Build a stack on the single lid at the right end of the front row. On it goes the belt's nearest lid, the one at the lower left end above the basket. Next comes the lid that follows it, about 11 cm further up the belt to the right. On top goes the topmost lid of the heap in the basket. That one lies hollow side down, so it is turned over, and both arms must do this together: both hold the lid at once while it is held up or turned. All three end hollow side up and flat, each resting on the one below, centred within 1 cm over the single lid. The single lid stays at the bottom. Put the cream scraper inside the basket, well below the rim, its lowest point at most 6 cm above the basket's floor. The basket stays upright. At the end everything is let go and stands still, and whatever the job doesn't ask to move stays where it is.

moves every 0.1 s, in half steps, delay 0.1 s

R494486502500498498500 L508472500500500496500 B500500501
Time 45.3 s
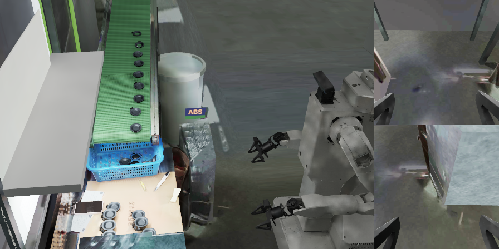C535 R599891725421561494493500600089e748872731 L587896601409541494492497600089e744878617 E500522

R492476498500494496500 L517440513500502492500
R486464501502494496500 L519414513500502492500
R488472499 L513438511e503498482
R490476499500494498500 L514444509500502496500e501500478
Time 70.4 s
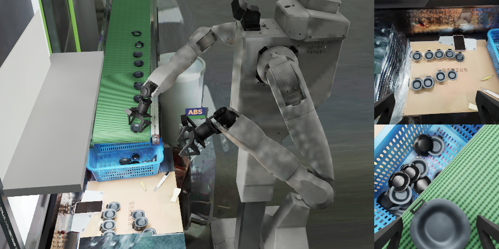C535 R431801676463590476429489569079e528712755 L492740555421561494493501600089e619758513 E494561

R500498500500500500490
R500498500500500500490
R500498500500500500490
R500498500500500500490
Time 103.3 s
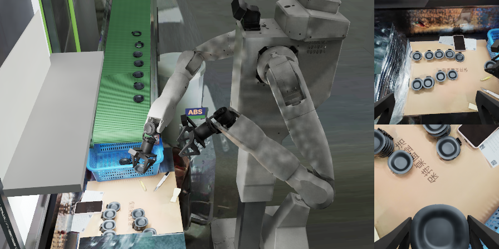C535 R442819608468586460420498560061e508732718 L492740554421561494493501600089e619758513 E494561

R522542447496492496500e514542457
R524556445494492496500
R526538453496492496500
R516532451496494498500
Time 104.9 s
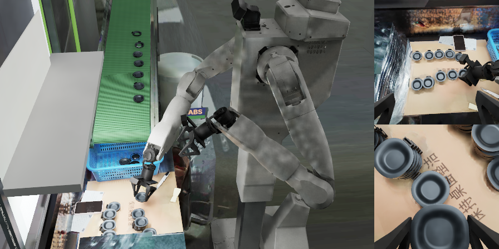C535 R444841584473585454415502553061e511747692 L492740554421561494493501600089e619758513 E494561

R499506488
R504502490
R504498494
R504498498
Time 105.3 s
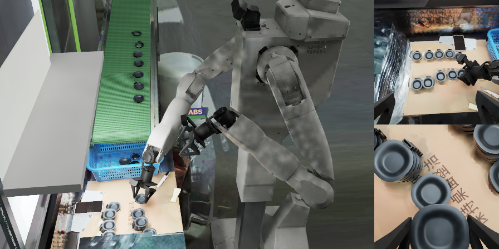C535 R444841583473584454415502553061e511747690 L492740554421561494493501600089e619758513 E494561

R506498498
R506498498
R504500498
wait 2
R500496498
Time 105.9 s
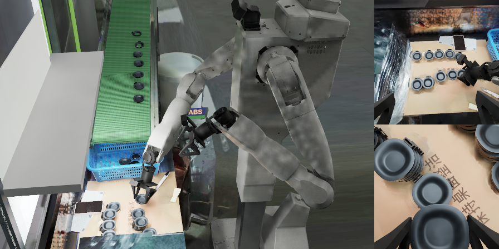C535 R444842583474585454415503553061e511748689 L492740554421561494493501600089e619758513 E494561

R500496500
R500496500
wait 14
R493512480
R488526466
R490528456
R502512462
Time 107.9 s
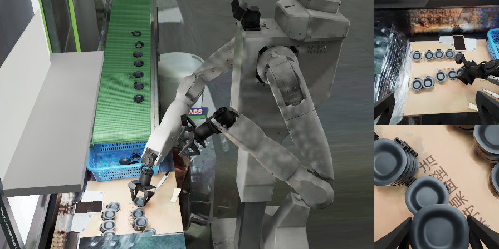C535 R442846580473585454415502553061e511748684 L492740555421561494493501600089e619758513 E494561

R501508470
R497512478
R493516486
R497512486
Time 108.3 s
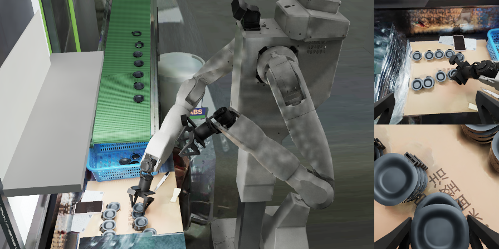C535 R441849575473584454415502553061e511749677 L492740555421561494493501600089e619758513 E494561

R499508486e511506475
R501506480e511506473
R505508482
R501508484
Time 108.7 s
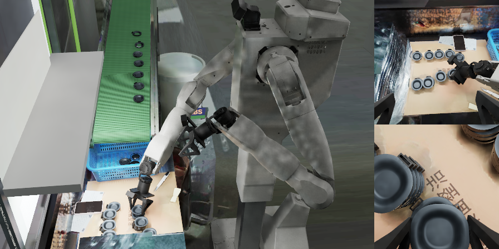C535 R441851573473585454415502553061e512750673 L492740555421561494493501600089e619758513 E494561

R499504488
R500500492
R502498496
hold
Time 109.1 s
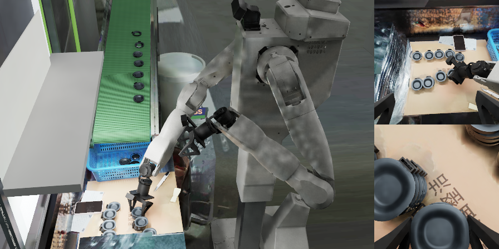C535 R440852571473584454415503553061e513750670 L492740555421561494493501600089e619758513 E494561

hold
hold
hold
R500496498
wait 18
R500498500500498500514
R500498500500498500512
R500496500500500500508
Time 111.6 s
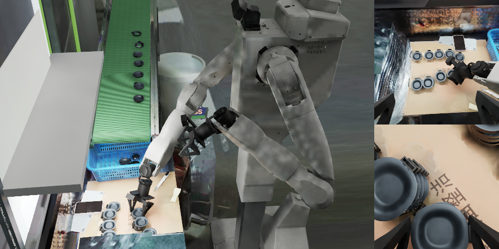C535 R441852571474585453415503552072e513750670 L492740555421561494493501600089e619758513 E494561

R500496500
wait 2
R502464508
R505432516
R504420544
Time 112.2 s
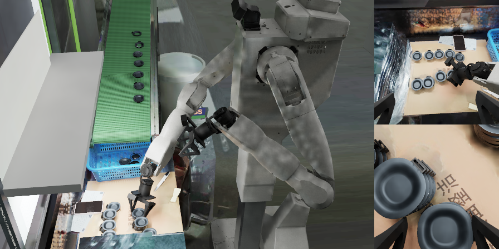C535 R446847569476584452414505550072e512750675 L492740554421561494493501600089e619758513 E494561

R489450557
R483452579
R494440588
R504420588
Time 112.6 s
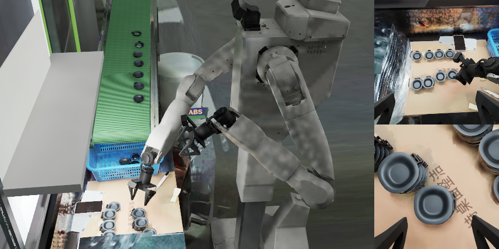C535 R445836580476584452414504551072e511747691 L492740554421561494493501600089e619758513 E494561

R493424608e513472616
R487426617504504500500e515468611
R493448606510508496500
R500468590512508493500
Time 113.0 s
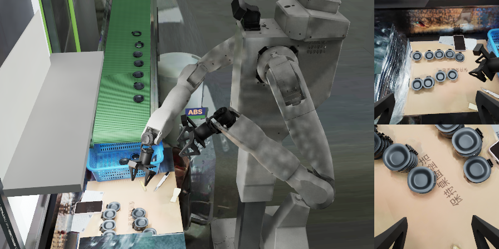C535 R443822600475586455415504553072e513742709 L492740554421561494493501600089e619758513 E494561

R497472576512508493500
R500480542506504496500
R494484548510508496500
R495488566516512491500e489464531
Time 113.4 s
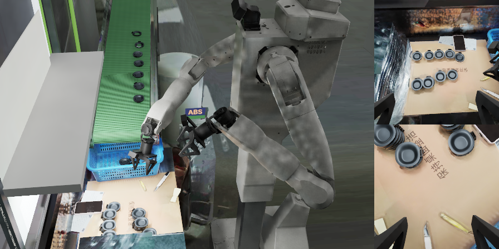C535 R444820611477590462418503557072e514738718 L492740554421561494493501600089e619758513 E494561

R495484574518512489500e483456533
R480482587520514491495
R474482585522516491495
R489492569518514489500
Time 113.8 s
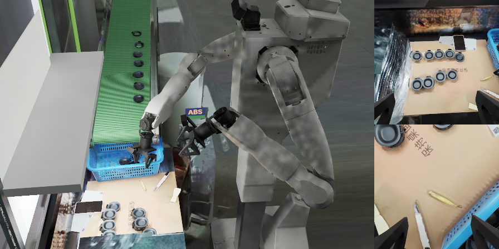C535 R442818626482595476425502566067e512733723 L492740554421561494493501600089e619758513 E494561

R493500566516510491500
R489502573514508493500e475442525
R477496575512508497500
R472488555508508502500
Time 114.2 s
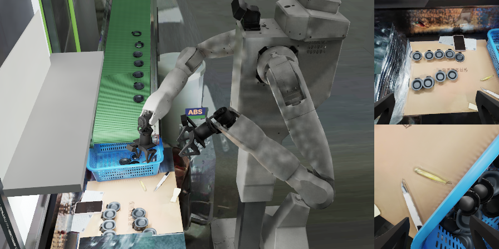C535 R443820638488598486428501569067e509726726 L492740554421561494493501600089e619758513 E494561

R483506533e488474509
R497522520e488480501
R495522516
R488510511
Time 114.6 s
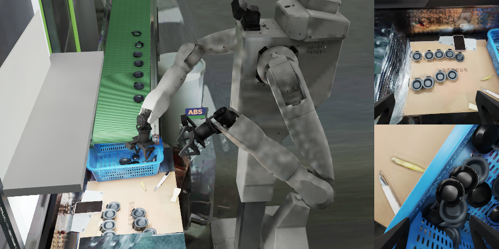C535 R442824645487599489430499571067e508723728 L492740554421561494493501600089e619758513 E494561

R494512508
R498512506
R500512506
R498510506
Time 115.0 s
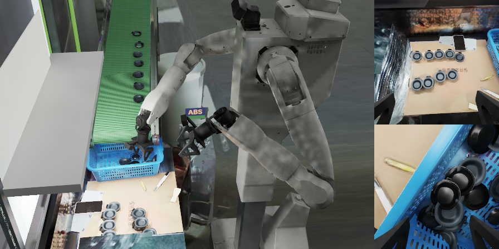C535 R440826646486598489430498572067e508723728 L492740555421561494493501600089e619758513 E494561

R500510506
R500510506
R500506502
hold
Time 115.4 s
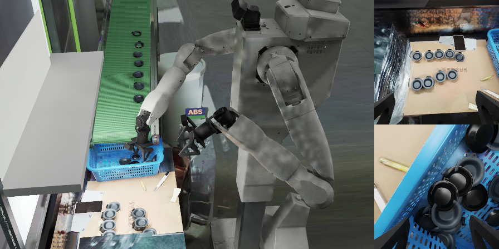C535 R439828648486598489430498572067e508723728 L492740555421561494493501600089e619758513 E494561

hold
hold
hold
hold
hold
hold
hold
hold
hold
R500496500
R500496500
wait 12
R502516502500500498500
R504534506500500496500
R506548508502498496500
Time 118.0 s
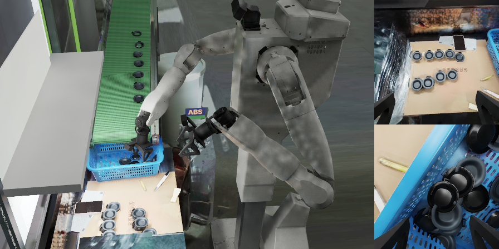C535 R439830648486598489430499572067e508724726 L492740555421561494493501600089e619758513 E494561

R510550506502498494500
R508530500e511524487
R502522502e514524491
R508528506498502496500
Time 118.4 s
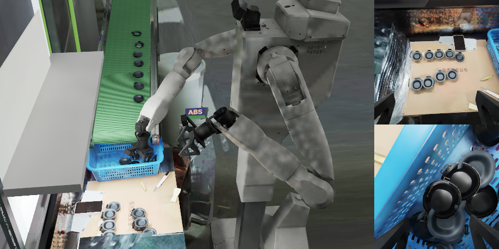C535 R440837649489599488429500571067e508727724 L492740554421561494493501600089e619758513 E494561

R511532514
R506518508
R504512502
R502512500
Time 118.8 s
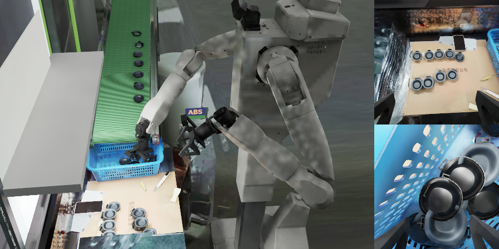C535 R441842651490599489430501571067e509730723 L492740555421561494493501600089e619758513 E494561

R504514502
R508516504e512516493
R506514504502498498500e514516493
R510518504
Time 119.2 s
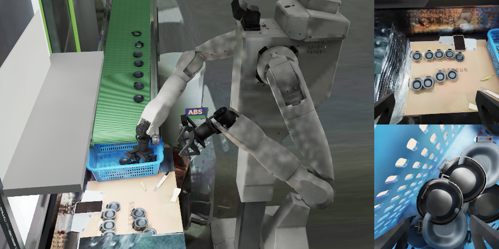C535 R440845652490599489429501571067e510731722 L492740555421561494493501600089e619758513 E494561

R506510502
R504502498
R502498498
R500498498
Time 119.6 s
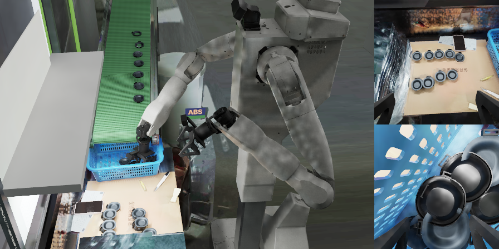C535 R441846652491599490429501571067e511733722 L492740555421561494493501600089e619758513 E494561

hold
R502498496
R502498496
hold
hold
hold
hold
hold
hold
R500496502
R500496500
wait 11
R500502502
R498508504
R498512506500502500500
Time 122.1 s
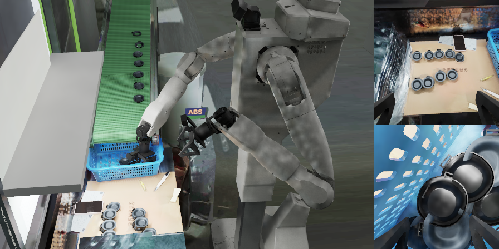C535 R441847653491599489429501571067e511733721 L492740555421561494493501600089e619758513 E494561

R500512502
R504512500
R504510498
R502508498
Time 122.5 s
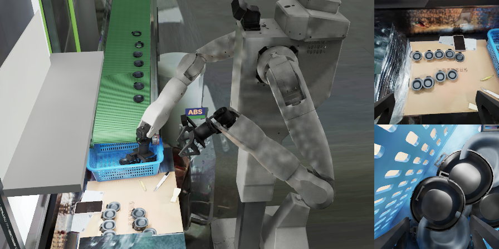C535 R441849654491599489430501572067e511734720 L492740555421561494493501600089e619758513 E494561

R502508500e510510496
R502506500e510510498
R508508500
R506506500
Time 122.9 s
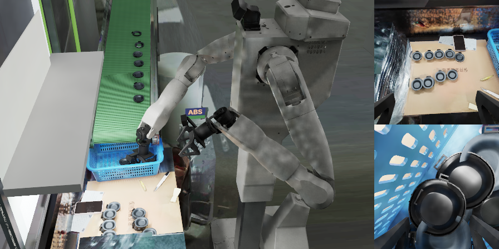C535 R441851653490599489430501571067e512736719 L492740555421561494493501600089e619758513 E494561

R502504500
hold
hold
hold
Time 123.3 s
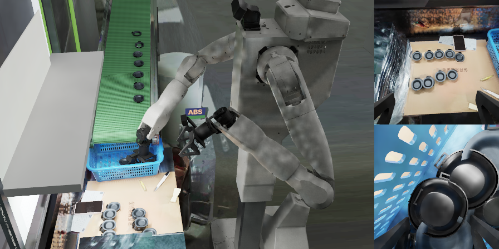C535 R441852653491599489430501571067e512736719 L492740555421561494493501600089e619758513 E494561

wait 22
R500496500500500500495
R500496500500500500495
R500496500498500500490
R500496500498500500490
R500496502500500500490
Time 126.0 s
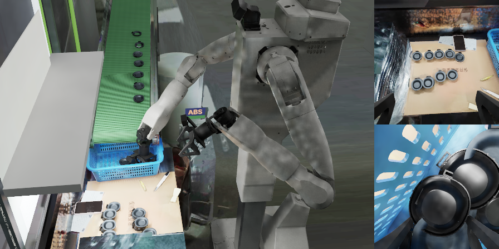C535 R441852653491599489430502571059e512736719 L492740555421561494493501600089e619758513 E494561

R500498502500500500490
R500498502500500500495
R498498502500500500495
R500474496500500500495
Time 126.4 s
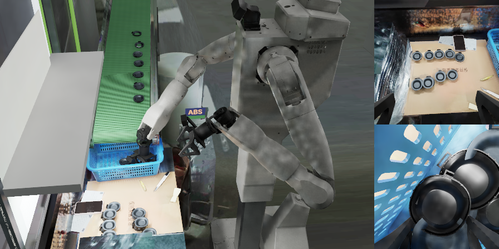C535 R441852653491599489430502571058e512736720 L492740555421561494493501600089e619758513 E494561

R500452492500500500505
R499438488
R498434490
R489418486498502506500
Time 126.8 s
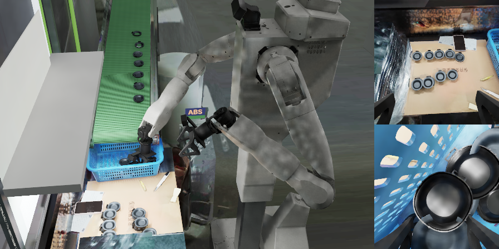C535 R445845651493599489429503571058e513734723 L492740554421561494493501600089e619758513 E494561

R483408485498502510500
R489400484498500508500
R492396490498500506500e488448537
R492430496e485456525
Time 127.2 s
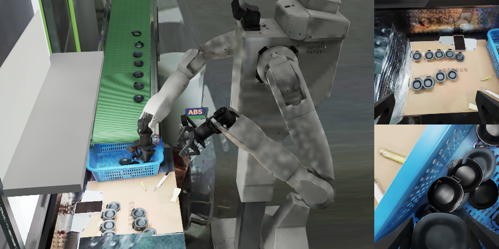C535 R444828647488599488430500571058e513730728 L492740554421561494493501600089e619758513 E494561

R482460503
R484486507
hold
hold
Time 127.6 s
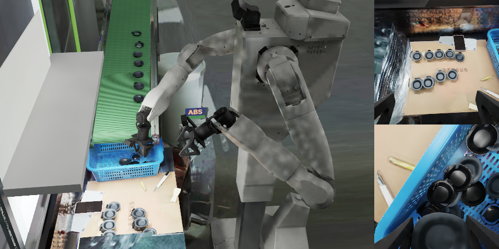C535 R441822647486598487429499571058e511725731 L492740554421561494493501600089e619758513 E494561

hold
R498496502
R498496502
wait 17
R493488472
R486480445
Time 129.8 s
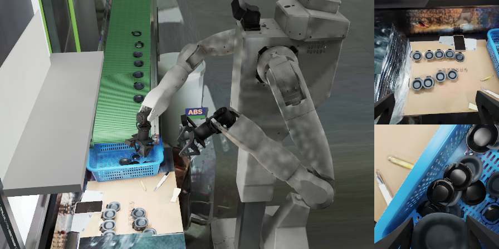C535 R441822648486598488430498572058e510725729 L492740554421561494493501600089e619758513 E494561

R483476421
R493480430
R481480435496498504500
R481494435496502506500e470492455
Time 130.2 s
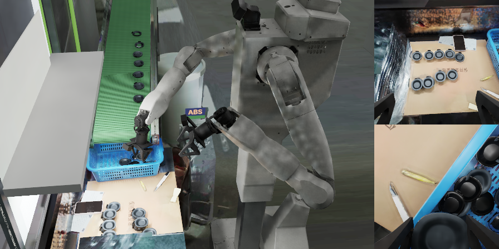C535 R439820635486598487430499571058e506726722 L492740554421561494493501600089e619758513 E494561

R481502429498502506500e468494445
R482502415496498506500
R478498403492500508500
R480506409492502508500
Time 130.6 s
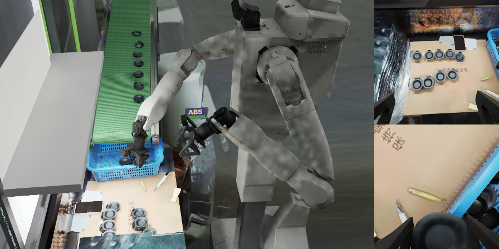C535 R434822623481597486431497573058e502727713 L492740554421561494493501600089e619758513 E494561

R487524423494500506500
R497544430
R499552434498500502500
R503558440
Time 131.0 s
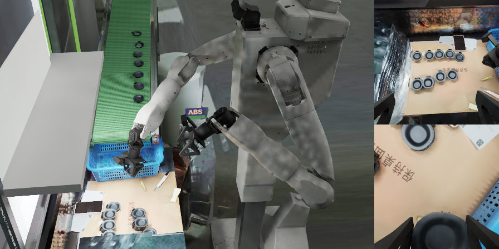C535 R429828611476596485433495574058e500731700 L492740554421561494493501600089e619758513 E494561

R504562446
R502568456
R503540470
R505540472
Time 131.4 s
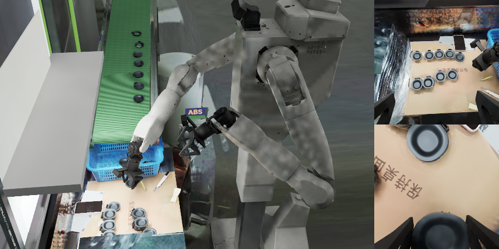C535 R429840604476596484433495574058e501737688 L492740554421561494493501600089e619758513 E494561

R505554470e521532441
R497554484e526534443
R519556479
R521552479
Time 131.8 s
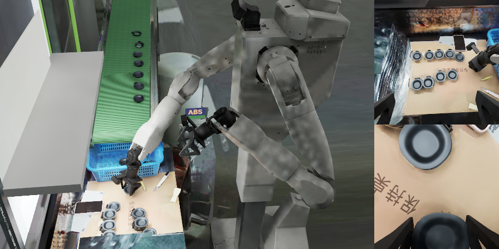C535 R428849602476596484433496574058e504741679 L492740554421561494493501600089e619758513 E494561

R507536486
R504524490
R504510490500498500514e513510483
R504500492500498500513e512508491
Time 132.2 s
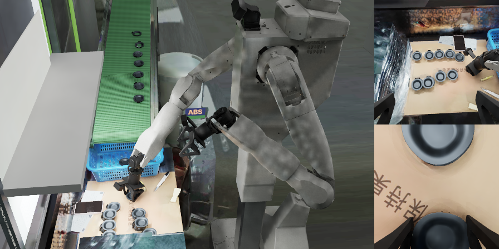C535 R427855601475595485433494574062e506744674 L492740554421561494493501600089e619758513 E494561

R512502491498500496509
R512502493
R508500494
R506498494
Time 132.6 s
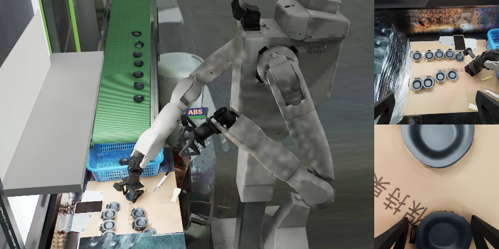C535 R428855601476596484433495574070e507745674 L492740554421561494493501600089e619758513 E494561

R504462496
R504428500
R503400514
R492394546
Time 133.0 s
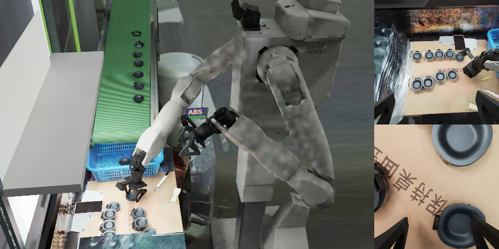C535 R434846597479596482431498573070e506743682 L492740554421561494493501600089e619758513 E494561

R491390570
R499390574
R513418574502500498500
R517446573504498496500e488446585
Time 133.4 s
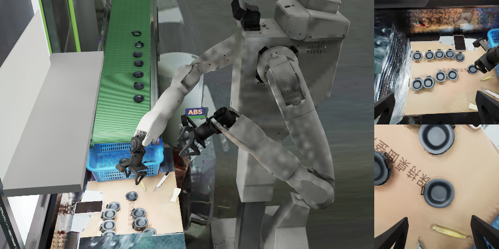C535 R434826609478596482432498573070e505737700 L492740554421561494493501600089e619758513 E494561

R515458575e483440577
R500462550
R492464552502502500500
R505476566506500496500e496456550
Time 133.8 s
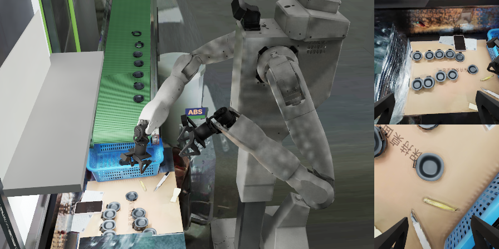C535 R437822621480597485431497573070e504730713 L492740554421561494493501600089e619758513 E494561

R525478569506498494500e499452560
R506478558
R497482560502502500495
R503492568502500498495
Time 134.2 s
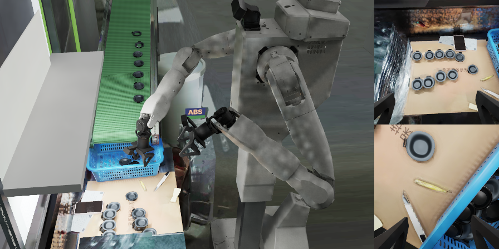C535 R441820631484598488431497572069e505725722 L492740554421561494493501600089e619758513 E494561

R511494572502498496500
R505498560
R496510542
R491520524
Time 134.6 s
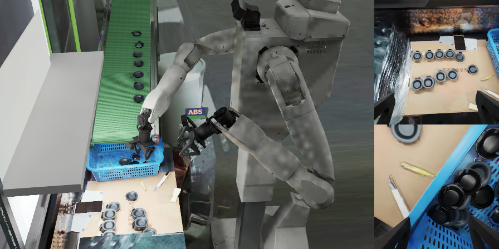C535 R443821642486598489430498572065e507722728 L492740554421561494493501600089e619758513 E494561

R497524514
R497520514
R496514510
R496512508
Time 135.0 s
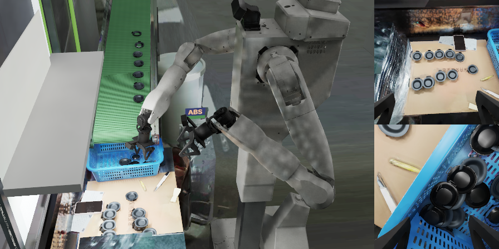C535 R441825645485598489430498572065e507722728 L492740554421561494493501600089e619758513 E494561

R498510506
R500512506
R502512508
R500512508
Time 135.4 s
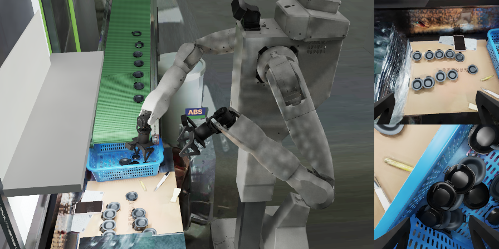C535 R441827647485598489430497571065e507723728 L492740554421561494493501600089e619758513 E494561

R500506504
hold
hold
hold
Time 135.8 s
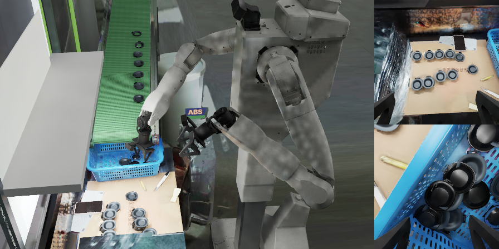C535 R441828647485598489430498572065e508723728 L492740554421561494493501600089e619758513 E494561

hold
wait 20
R506516502502500496500
R510534504502500492500
R510546506502500490500
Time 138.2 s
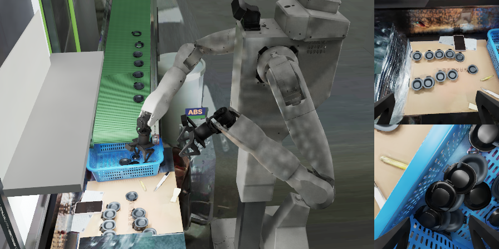C535 R441831648487599489430499572065e507724727 L492740554421561494493501600089e619758513 E494561

R508548508502498490500
R502526506e509522486
R498518506500500496500e512522489
R506526506500502492500
